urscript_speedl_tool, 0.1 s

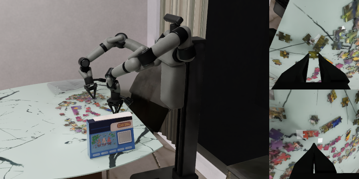R -270 757 1928, 26 94 -21, 36 -30 -88, 0. L -113 778 1733, 0 100 0, -46 0 -89, 28. Camera 814, 0 34 94, 100 0 0

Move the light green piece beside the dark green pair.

speedl(in_tool([0.000, 0.000, 0.000, 0.00, 0.00, 0.00]), a=5) # right
rq_move(255) # right
speedl(in_tool([-0.055, 0.126, -0.003, 0.00, -0.07, -0.37]), a=5) # left
rq_move(189) # left
